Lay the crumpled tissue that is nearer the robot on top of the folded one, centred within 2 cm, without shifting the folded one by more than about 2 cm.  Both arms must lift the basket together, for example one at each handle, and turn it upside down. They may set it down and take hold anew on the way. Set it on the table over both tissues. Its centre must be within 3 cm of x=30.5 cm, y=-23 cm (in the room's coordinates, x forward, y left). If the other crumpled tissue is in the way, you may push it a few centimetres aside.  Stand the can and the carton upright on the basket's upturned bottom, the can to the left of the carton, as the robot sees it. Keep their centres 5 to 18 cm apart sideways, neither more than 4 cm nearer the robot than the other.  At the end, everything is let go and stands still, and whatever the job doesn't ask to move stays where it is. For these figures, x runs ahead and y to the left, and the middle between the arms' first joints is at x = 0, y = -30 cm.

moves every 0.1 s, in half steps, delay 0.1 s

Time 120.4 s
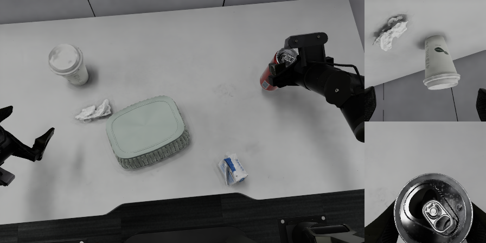C573 R555671338475578557594504535055 L411673303524563573410486542099

R429468464500488498490
R429464466500488498490
R431462469502488500490
R431464469502490500490
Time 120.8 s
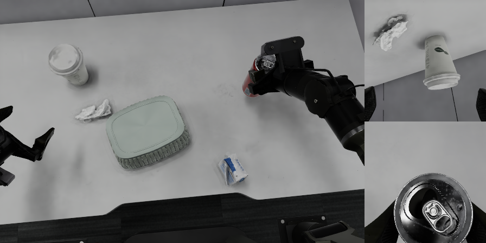C573 R541666332470578554590504543055 L411673303524563573410486542099

R431464471502490500490
R431462471502490498490
R431462471502490498490
R431464471502490498490
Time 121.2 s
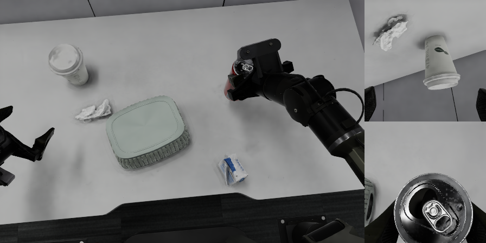C573 R528661327466578553587504549055 L411673303524563573410486542099

R431468471500490498490
R433472471500490498490
R433476471498490498490
R432476473498490498490
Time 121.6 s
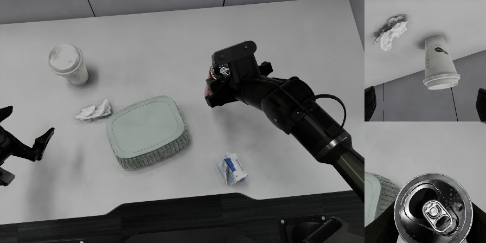C573 R515655322462577551583504555055 L411673303524563573410486542099

R430476473498488496490
R430476473500488496490
R432478473500490496490
R432478473500490498490
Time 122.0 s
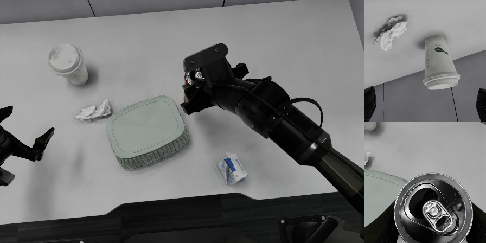C573 R502651318459578548579504562055 L411673303524563573410486542099

R430482473500490498490
R428486472500490498490
R428494472500490496490
R428502474500490496490
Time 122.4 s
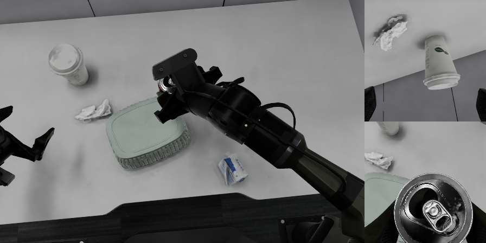C573 R490649314456578545575504566055 L411673303524563573410486542099

R428506474500488496490
R428510474500488498490
R434508475500490498490
R444508478502492498490
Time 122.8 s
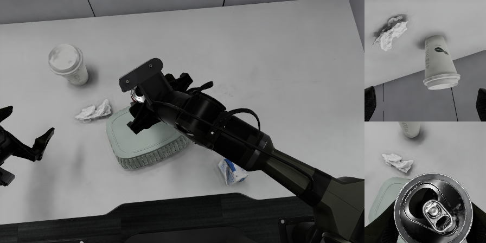C573 R476651308453578541569504572055 L411673303524563573410486542099

R454504483502494498490
R475502493
R481500494502498498490
R482500496500498498490
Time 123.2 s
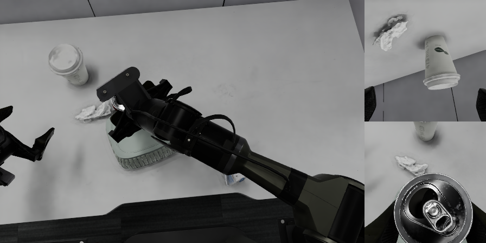C573 R470652306452578540567504574055 L411673303524563573410486542099

R483500494
R485502494502498496490
R486502495
R488502495500498498490
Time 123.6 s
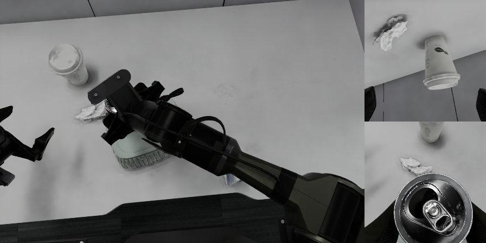C573 R466653305451578539565503576055 L411673303524563573410486542099

R490500497
R490500497502498498490
R494500497
hold
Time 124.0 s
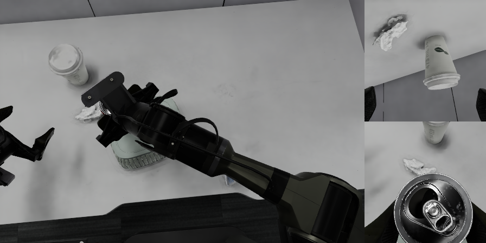C573 R464653304451578538564503576055 L411673303524563573410486542099

R504498502
R504496502
R504496502
R504496502
R504498502
hold
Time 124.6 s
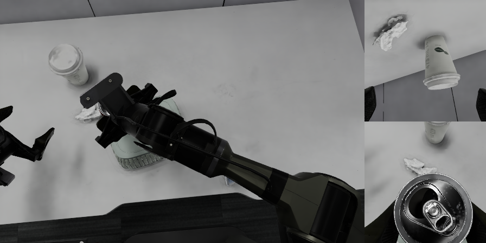C573 R464653304451578539564502576055 L411673303524563573410486542099

hold
hold
R498512496
R497528490
R495536487
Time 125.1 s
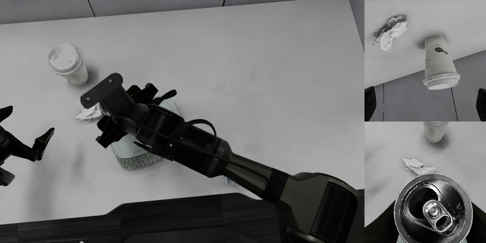C573 R465656304453579539565501576055 L411673303524563573410486542099

R495534489
R494520495
R496512498
R498508498500500504534
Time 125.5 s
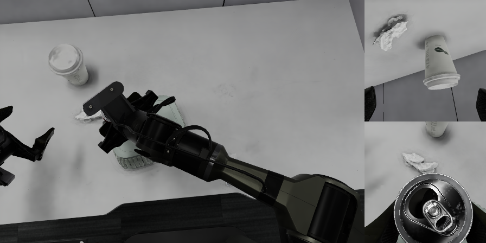C573 R464659303452579539565501576055 L411673303524563573410486542099

R498508496498500502534
R500506498498500500528
R498502498500500502508
hold
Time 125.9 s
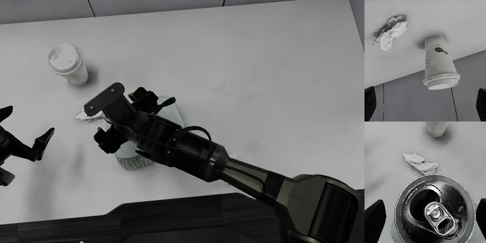C573 R464660303452579539565501576088 L411673303524563573410486542099

hold
hold
R511482489
R522462478
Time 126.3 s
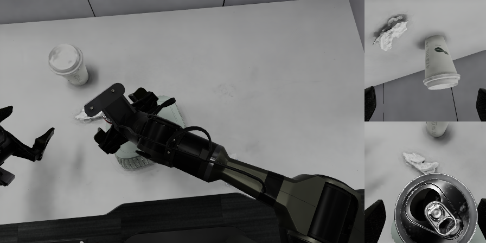C573 R464660302452579539565502576088 L411673303524563573410486542099

R533448471
R542444466
R554460463496504496500
R562476460493508493500
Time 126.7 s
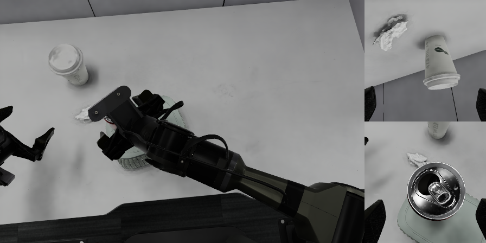C573 R471650296451578539565503576088 L411673303524563573410486542099

R569496459491512493500
R573510459491514493500
R575520460491514493500
R574526462493514493500
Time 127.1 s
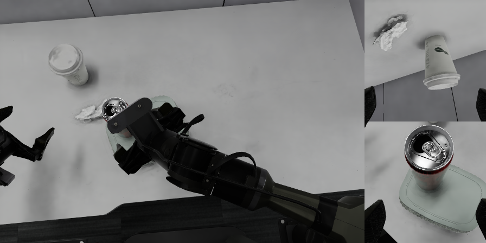C573 R480651290455581538569505572088 L411673303524563573410486542099

R576528464493514493500
R576528468493514493500
R574528469495514493500
R574530469495514493500
